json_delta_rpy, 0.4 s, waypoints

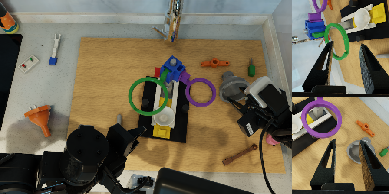R 432 -92 212, 58 59 -56, 79 -57 23, 29. L 283 107 218, 67 -43 -60, -59 18 -79, 32. Camera 194 62 706, 34 10 -93, 27 -96 0

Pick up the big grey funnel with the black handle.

{"right": {"position": {"x": 34.8, "y": -65.2, "z": -67.8}, "rotation": {"roll": -16.9, "pitch": -11.6, "yaw": -15.5}, "grip": 0.36}, "left": {"position": {"x": -1.5, "y": -13.5, "z": 9.9}, "rotation": {"roll": -18.6, "pitch": 3.9, "yaw": 2.4}, "grip": 0.40}}
